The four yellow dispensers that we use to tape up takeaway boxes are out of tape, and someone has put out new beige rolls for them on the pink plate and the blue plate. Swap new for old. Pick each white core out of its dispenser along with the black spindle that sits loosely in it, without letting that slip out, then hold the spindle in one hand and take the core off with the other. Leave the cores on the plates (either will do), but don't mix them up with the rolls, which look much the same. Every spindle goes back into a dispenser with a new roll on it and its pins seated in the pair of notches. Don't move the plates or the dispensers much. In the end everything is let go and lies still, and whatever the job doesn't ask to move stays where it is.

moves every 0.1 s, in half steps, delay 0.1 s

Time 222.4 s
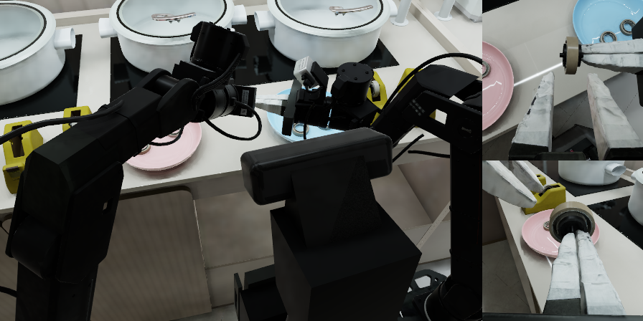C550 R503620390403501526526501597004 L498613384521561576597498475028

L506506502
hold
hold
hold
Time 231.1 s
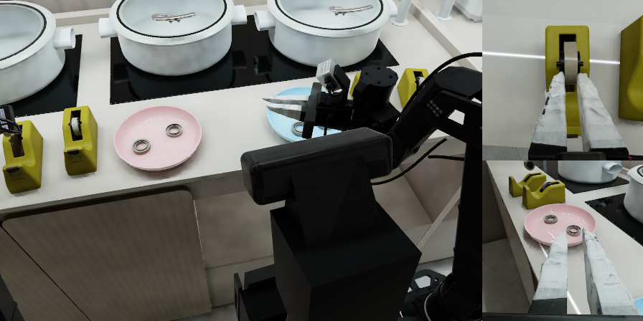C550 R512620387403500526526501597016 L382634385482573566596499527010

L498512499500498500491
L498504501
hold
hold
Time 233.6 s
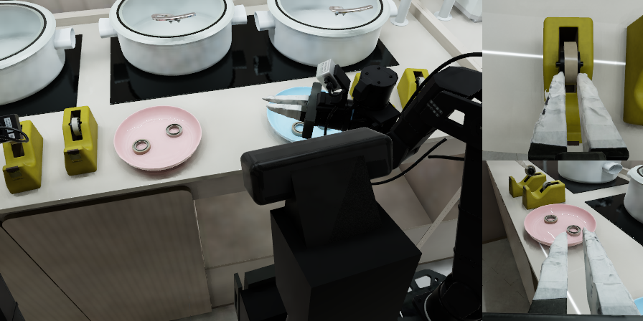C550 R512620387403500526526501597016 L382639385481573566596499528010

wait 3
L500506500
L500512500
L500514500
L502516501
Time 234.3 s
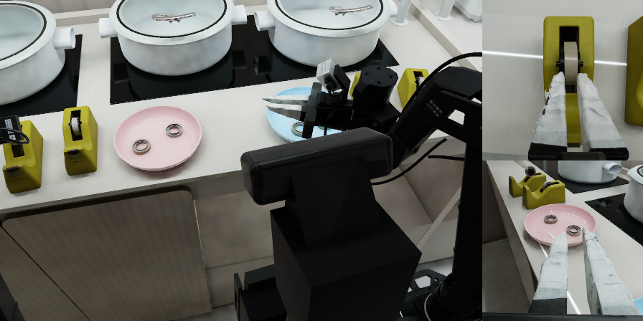C550 R512620387403500526526501597016 L382640385481573566596499528010

L502518501
L502516501
L502516501
L502516501
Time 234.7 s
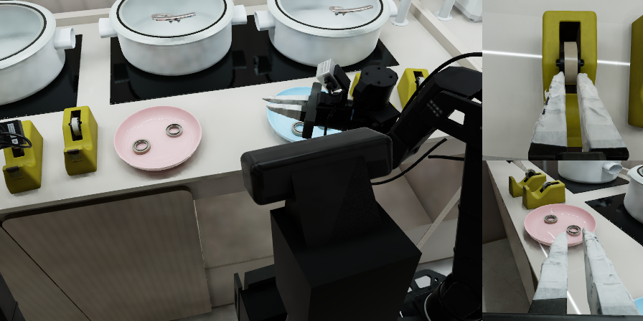C550 R512620387403500526526501597016 L382643385481573566596499528010

L502516501
L502510501
L502504501
hold
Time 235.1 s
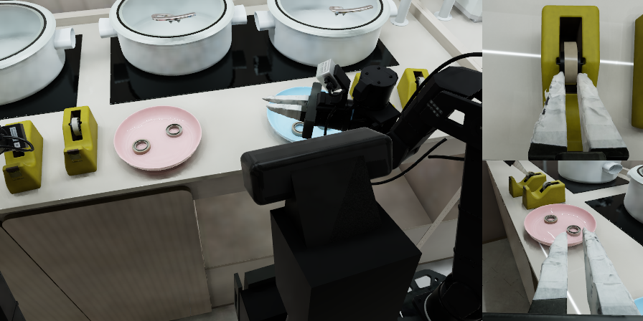C550 R512620387403500526526501597016 L382645385481573566596499528010

hold
L502500501500500500518
L502500501500500500518
L502500501500500500513
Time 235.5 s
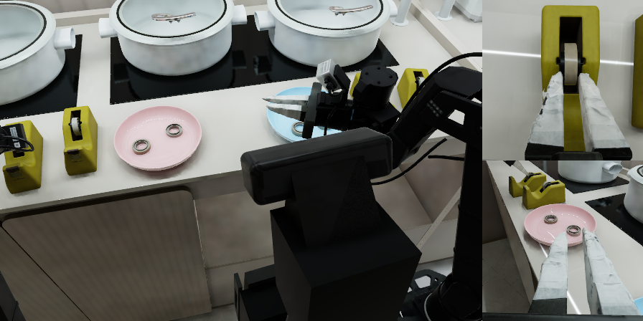C550 R512620387403500526526501597016 L382645385481573566596499528026

hold
hold
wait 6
L502476492
L504452485
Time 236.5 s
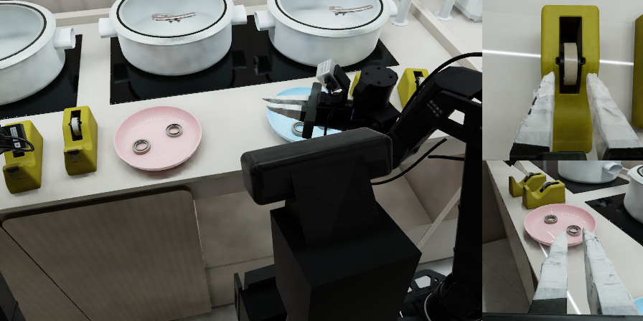C550 R512620387403500526526501597016 L382645384481574565596499528027

L509434482
L515416485
L536436498
L557458512501502502500
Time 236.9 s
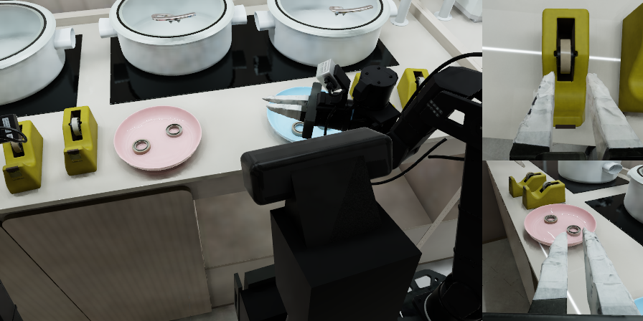C550 R512620387403500526526501597016 L385633382480573565596500529027

L572480525
L571494527499504498500
L569500528499504498500
L568502530
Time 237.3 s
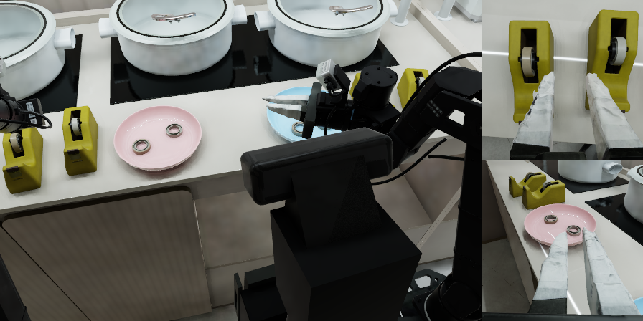C550 R512620387403500526526501597016 L397630386481573566596500527027

L565506529500504500500
L555510526
L540512520
L521506512
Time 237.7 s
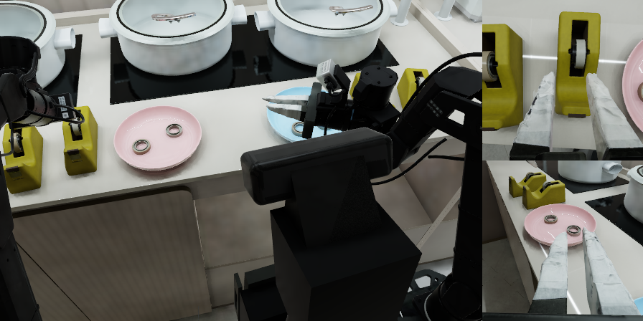C550 R512620387403500526526501597016 L409631391483573566597500526027

L507512510
L499518510
L498522508
L497524503
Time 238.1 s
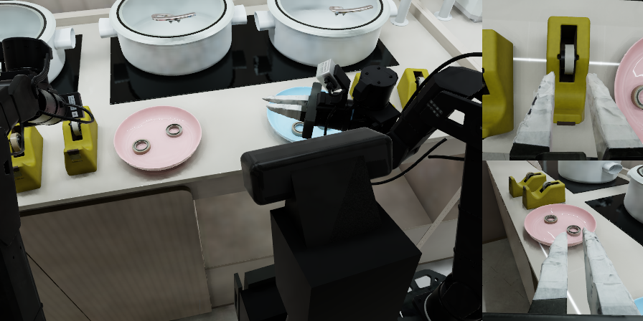C550 R512620387403500526526501597016 L411634393483573567597500525027

L497520503
L497514503
L497514503
L497516503
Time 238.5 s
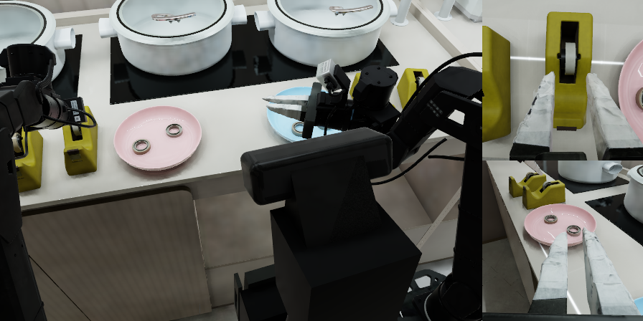C550 R512620387403500526526501597016 L411636394483573566597500525027

L497516503
L498512501
L498504501
hold
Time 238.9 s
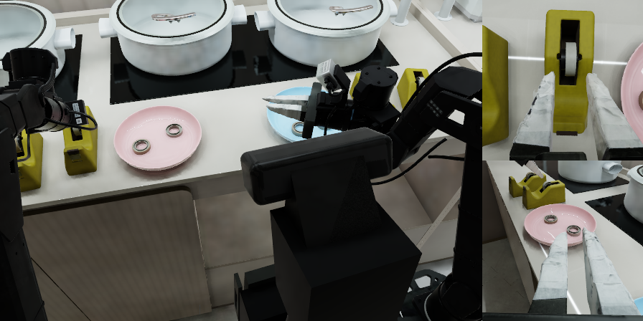C550 R512620387403500526526501597016 L410638394483573566597500525027

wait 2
L498508501498502499500
L496516505
L496520507500504500500
L494520507
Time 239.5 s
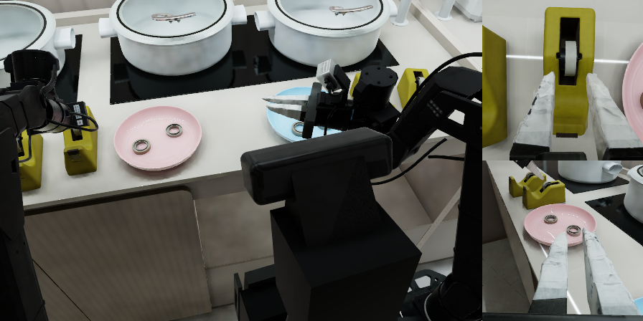C550 R512620387403500526526501597016 L410640395483573566597500524027

L495518505498504499500
L497518503
L497516503
L497514503
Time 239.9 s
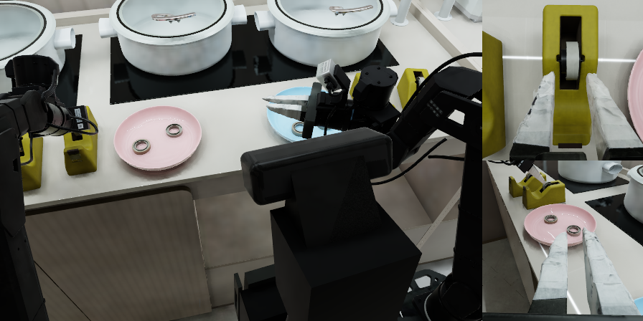C550 R512620387403500526526501597016 L410643396485574566597500523027

L498512506
L497514503
L498510501
L498504499
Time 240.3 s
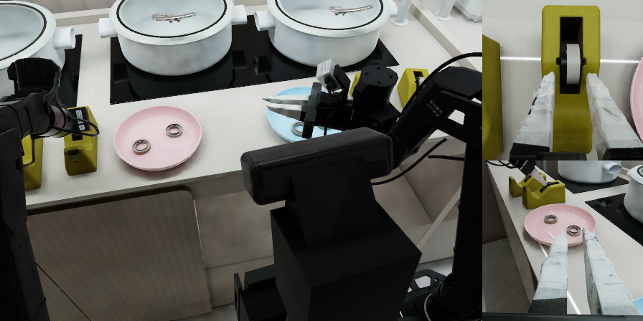C550 R512620387403500526526501597016 L410645397485574566597500523027

hold
hold
hold
hold
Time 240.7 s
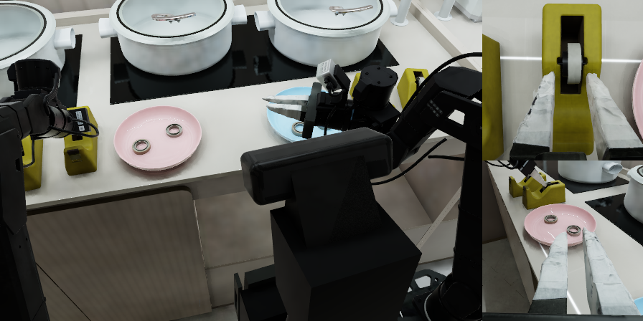C550 R512620387403500526526501597016 L409646397485574566597500522027

hold
L500500500500500500474
L500500500500500500474
L500500500500500500487
L500500500500500500491
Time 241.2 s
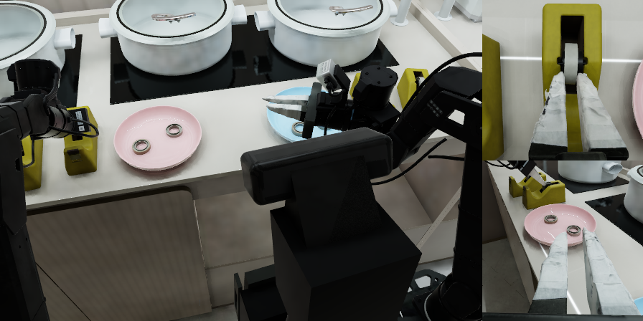C550 R512620387403500526526501597016 L409646397485574566597500522010

L500500500500500500491
L500500500500500500491
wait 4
L500480500
L500460500
L500442500502502501491
L499430502
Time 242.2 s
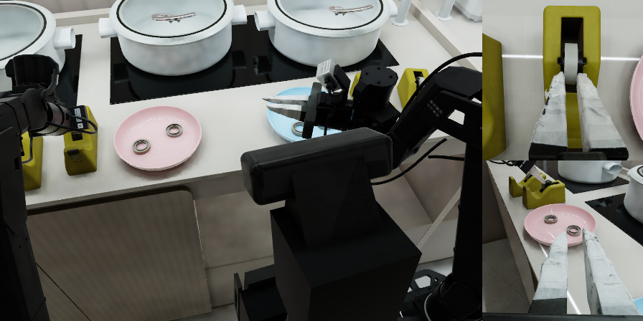C550 R512620387403500526526501597016 L409642396486575565598500522010

L508424500504504501491
L520424502504506501491
R500500500500500500494 L542444497504508499491
R498498499500500500494 L564462495506510500491
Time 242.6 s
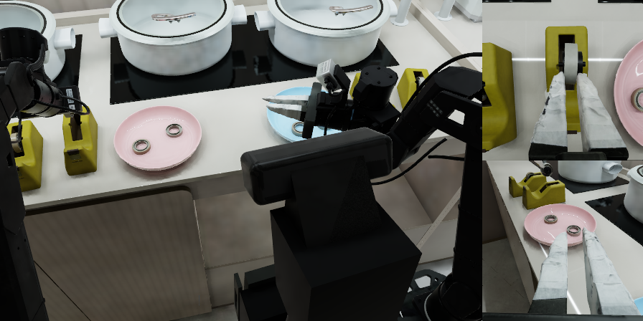C550 R512620387403500526526501597015 L411630397487573567598500520010

R496498499 L576480490504512499491
R494498498 L577486491504510499491
R494498498 L575486492504510501491
R492498498 L576486490504512501491
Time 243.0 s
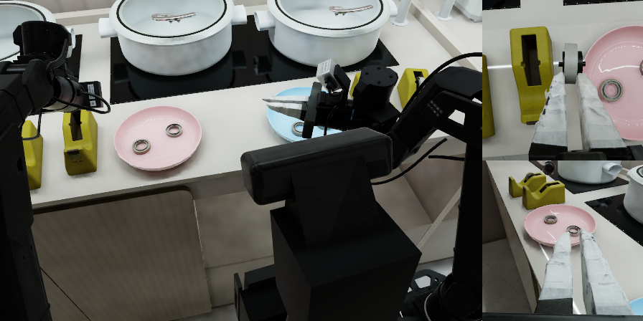C550 R512619387403500526526500597011 L426626395492572569599500511010

R494500498 L576486490504510499491
R494498498 L574488490504510499491
R494498498 L576486490504510499491
R494498498 L576488490504510499491
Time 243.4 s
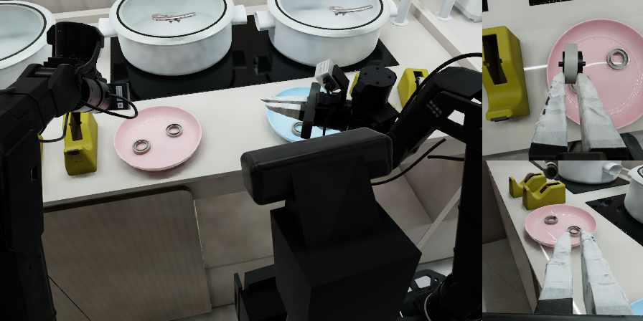C550 R511619387403500526526501597011 L439625394497570571600499505010

R494498498 L576486490504512499491
R494498498 L576488490504510499491
R494498498 L575486492504510499491
R494498498 L577484493504512499491
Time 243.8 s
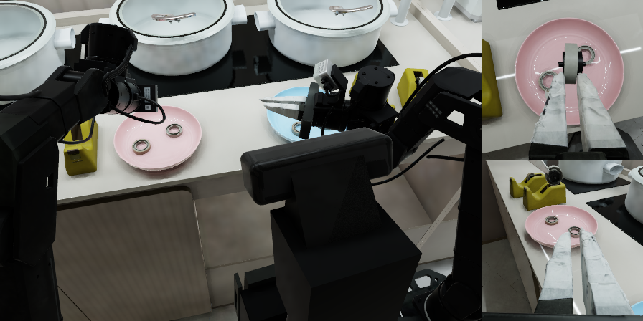C550 R510619387403500526526501597011 L455623392503568573600499497010

R494498498 L575490492504510499491
R496498499 L575494492504510499491
R496500501 L576496490502510501491
R496498501 L576494490502510501491
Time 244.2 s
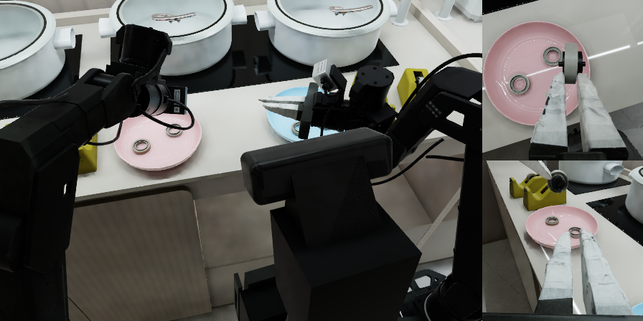C550 R510619387403500526526501597011 L467621391508566574600499490010

R496500499 L576490490502510499491
R496500499 L576494490502510499491
L575494492502510501491
L573494492502510501491
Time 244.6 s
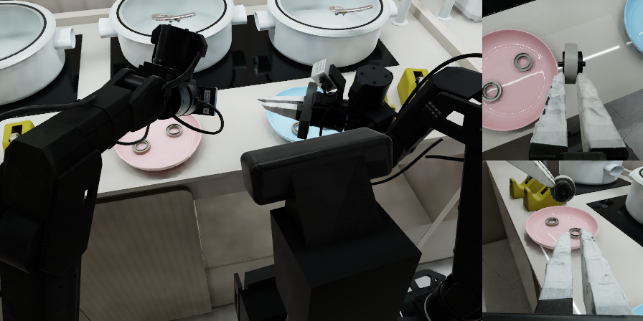C550 R509619387403500526526501597011 L481619389513564575599499484010

L547496495502508501491
L539498494502506501491
L537496496502504501491
L541496493500506500491
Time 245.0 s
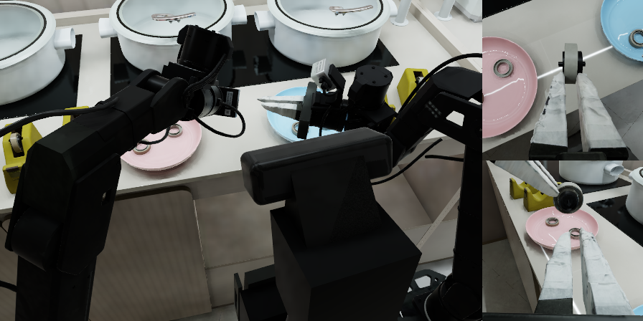C550 R509619387403500526526501597011 L490618388517563576598500479010

L535500493
L526500497501502498491
L523500498
L520500497500502500491
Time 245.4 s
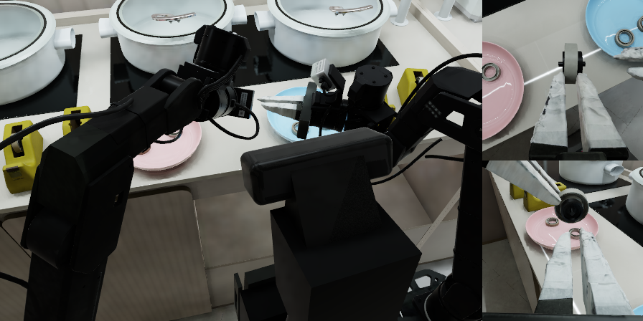C550 R509619387403500526526501597011 L496617387519563575597500476010

L520498497
L518498497500502500491
L520498497
L513500498500502500491
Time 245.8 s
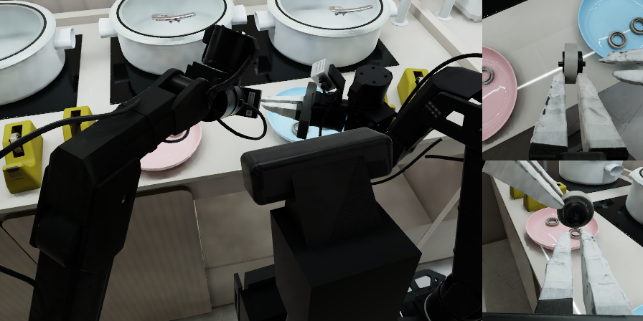C550 R509619387403500526526501597011 L499617387520562576597500474010

L507502498
L503502497
hold
hold
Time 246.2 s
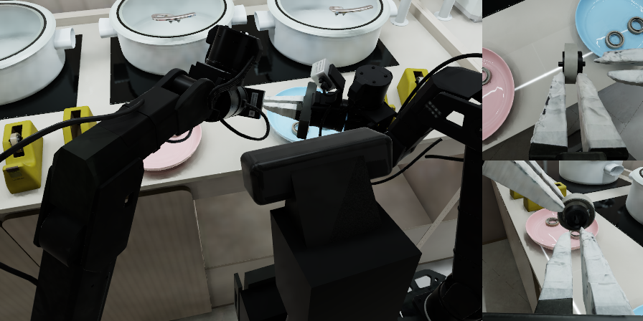C550 R509619387403500526526501597011 L500617387520562575597500474010

hold
hold
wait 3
R492504506
R485508510
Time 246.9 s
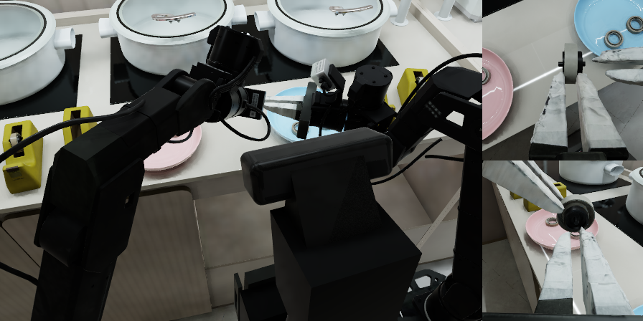C550 R509618387403500526526500597011 L501617387521562575596500473010

R487508509
R488506507
R488504507
R488504507
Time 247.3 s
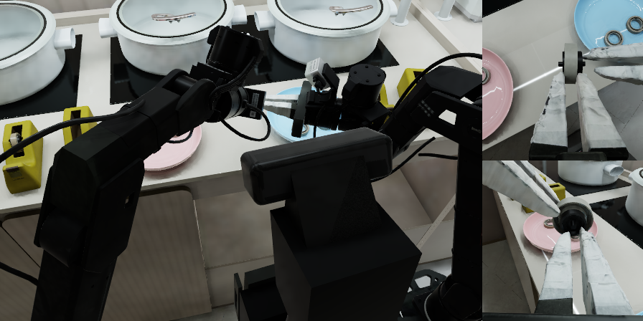C550 R507619388403500526526500597011 L501617387521562575596500474010

R488506507
R486502506
R484502504
R489502501
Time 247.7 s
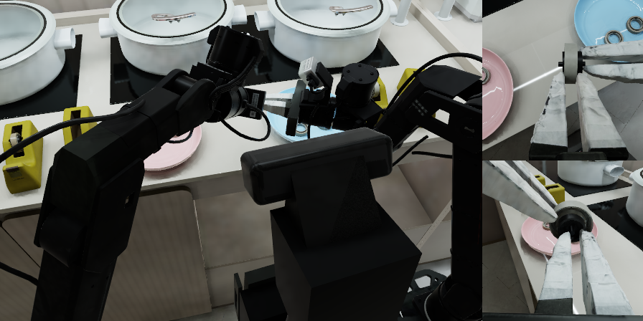C550 R504620390403500526526500597011 L501617387521562575596500474010

R496502501
hold
hold
hold
R499502502500500500490
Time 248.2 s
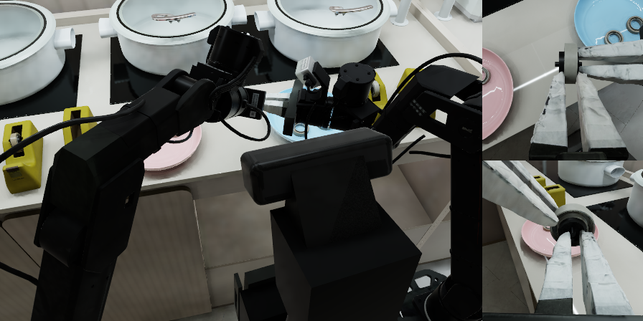C550 R503619390403500526526500597011 L501617387521562575596500474010

R498502501500500500490
hold
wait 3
L486498504
L473494507
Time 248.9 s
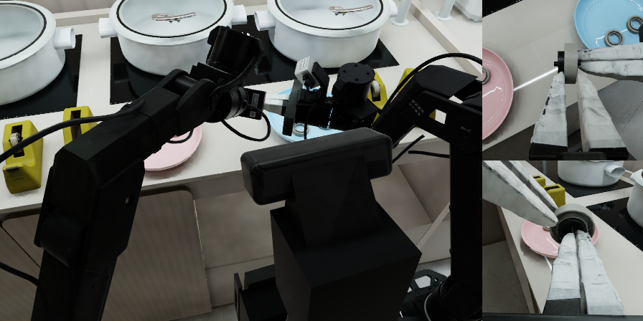C550 R503620390403500526526500597004 L501617387521562575596500474010

L453496512
L439494516
L432498520501494496491
L428502521500488494491
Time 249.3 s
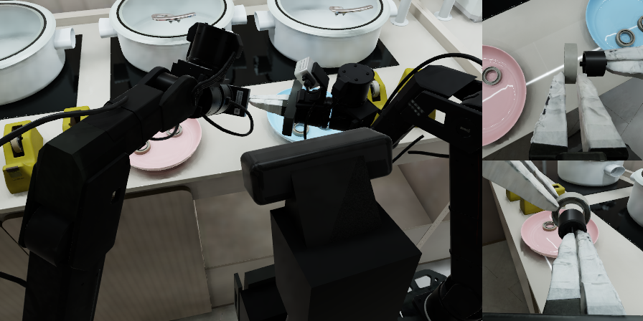C550 R503620390403500526526501597004 L491617390521562575597499474010

L429516523497478489491
L434524527494470484491
L439528526493470481491
L443526525493468481491
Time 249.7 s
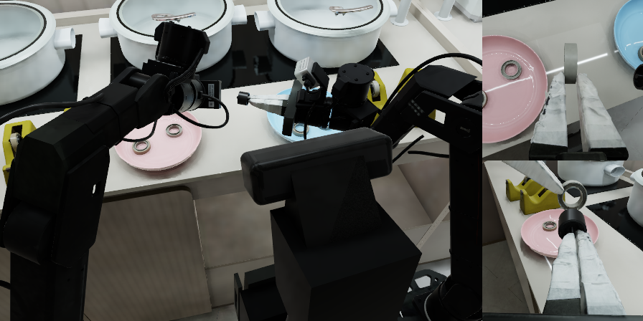C550 R503620390403500526526501597004 L481619394516562577599489489010

L443528525490468483491
L445528524490470483491
L443526525493468481491
L442526523493468481491
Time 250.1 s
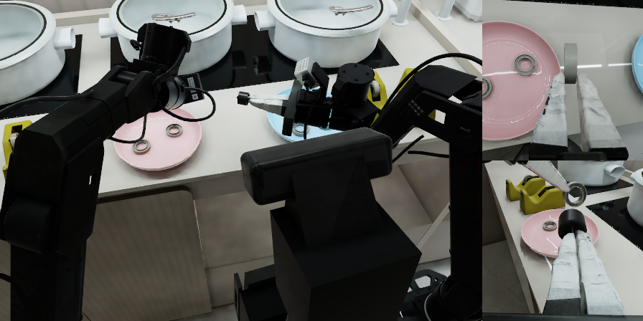C550 R503620390403500526526501597004 L470623398508564576596474512010

L443526523493468481491
L443528525490468483491
L443528525490468483491
L443528525493468481491
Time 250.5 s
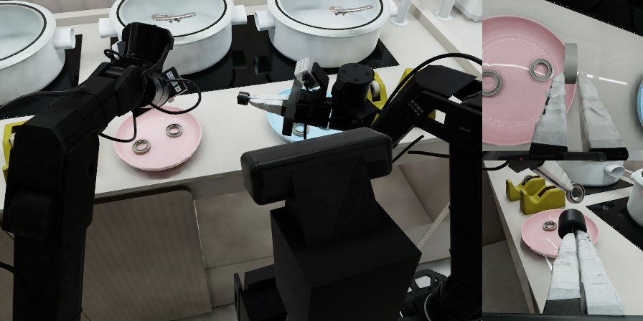C550 R503620390403500526526501597004 L460628403500567574586462534010

L445536524493468481491
L446544522490468483491
L460560516492472485491
L474570509493478488491
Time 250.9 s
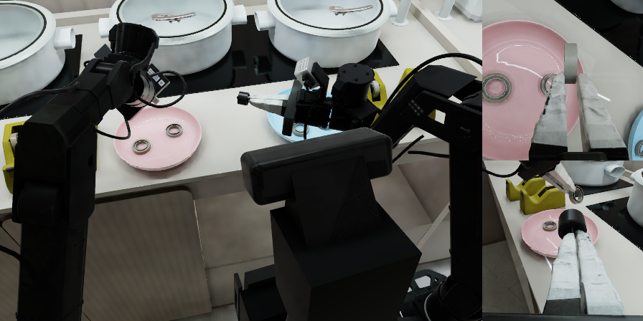C550 R503620390403500526526501597004 L451634407494571571570452554010

L487552502493488494491
L494544498495492496491
L498540499497492495491
L499540498497494495491
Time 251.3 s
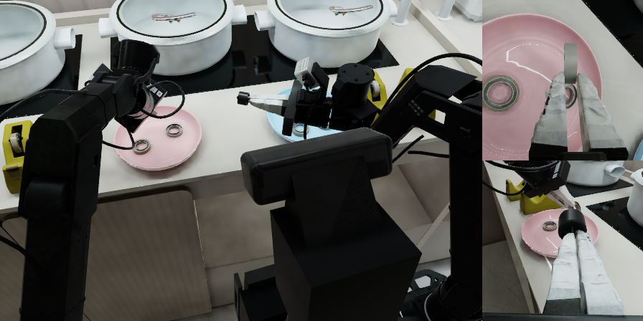C550 R503620390403500526526501597004 L449644408491573567562451562010

L501532498499494498491
L501526498
L501522498499498498491
L499522498497496497491
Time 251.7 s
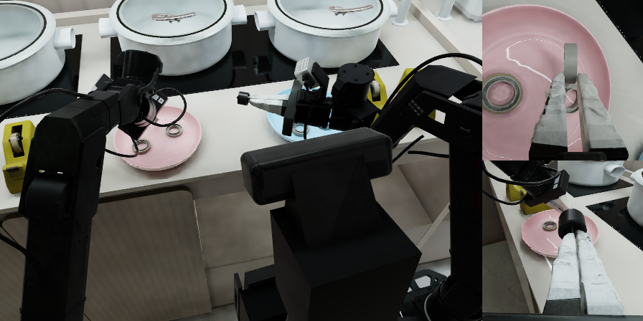C550 R503620390403500526526501597004 L449649408491573567558449564010

L498520499
L498520499498496499491
L498520499
L499516498
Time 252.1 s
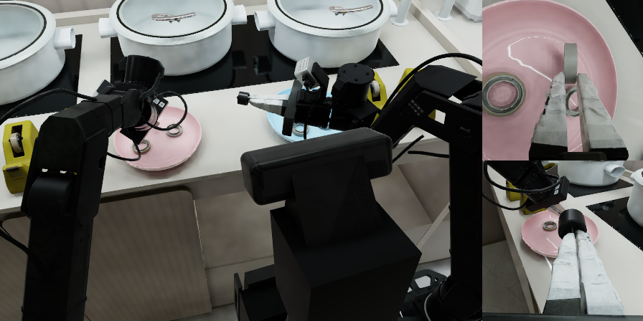C550 R503620390403500526526501597004 L449652408490574566556449565010

L498508499
hold
hold
hold
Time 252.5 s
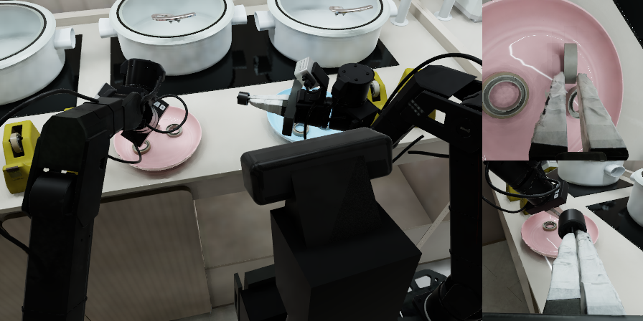C550 R503620390403500526526501597004 L449653408490575566556449566010

hold
L498502499499498498527
L500502500501500498527
L500500500500500500520
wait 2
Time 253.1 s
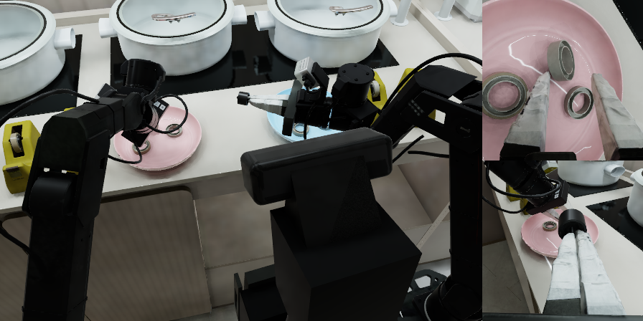C550 R503620390403500526526501597004 L449653408490574566555449566035

hold
hold
L501482490500510508521
L503464482499520518521
L498468479500524523511
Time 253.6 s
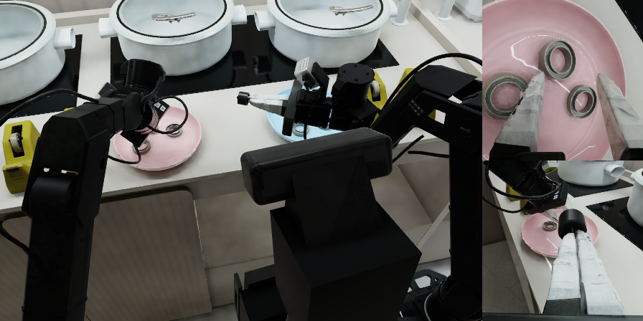C550 R503620390403500526526501597004 L449653407490575565561453564050

L497476482502526523500
L493496481499524525500
L491506481499524525500
L489512480497526524500
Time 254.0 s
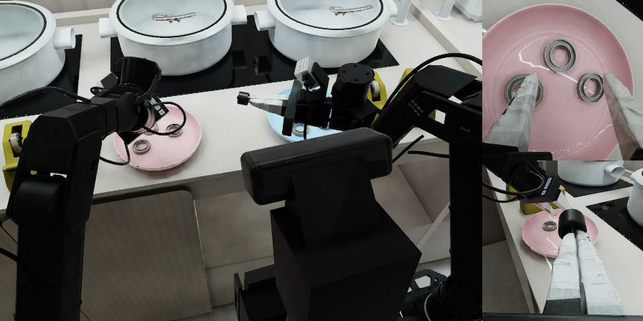C550 R503620390403500526526501597004 L448649403489573567579465550056

L489512480497526524500
L488506484500524523500
L488504484502524521500
L491502489501514513500
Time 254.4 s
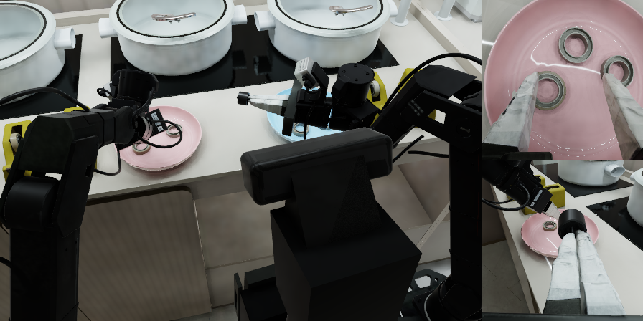C550 R503620390403500526526501597004 L446653400489573568592482534056

L493504490499510510500
L494504490500516515500
L493506488499518516500
L491506487499516516500
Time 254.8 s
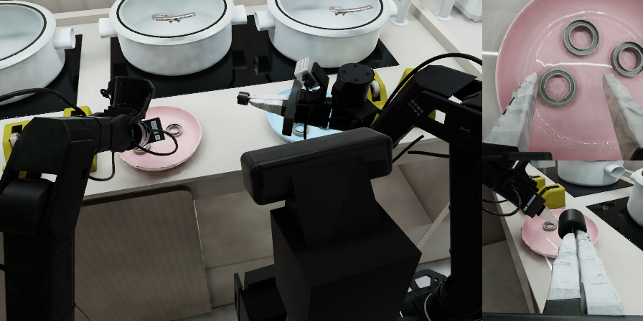C550 R503620390403500526526501597004 L445654397489572568597493522056

L491504489500516515500
L494502492502510509500
L495500496
hold
